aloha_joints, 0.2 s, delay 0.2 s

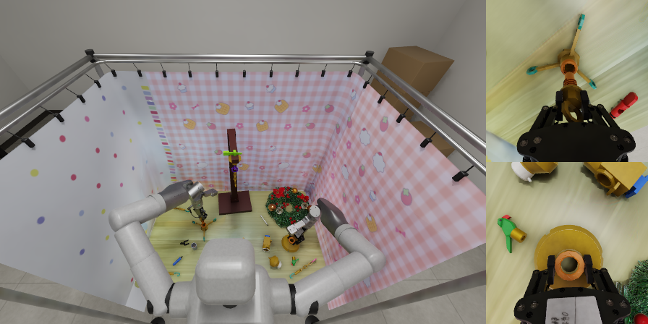R joints 104 66 -132 -83 31 -27 72, 332 -324 57, -26 42 -87, 87 50 -2, 37. L joints -123 32 135 -92 -128 65 8, 427 203 140, 0 0 -100, -60 -80 0, 22. Camera -113 -31 1173, 69 0 -72, 0 -100 1
[-2.143, 0.562, 2.363, -1.611, -2.239, 1.140, 0.139, 0.31, 1.820, 1.154, -2.307, -1.454, 0.537, -0.471, 1.260, 0.52]

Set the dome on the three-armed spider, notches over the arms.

[-2.143, 0.562, 2.363, -1.611, -2.239, 1.140, 0.139, 0.15, 1.883, 1.189, -2.285, -1.487, 0.559, -0.442, 1.323, 0.33]
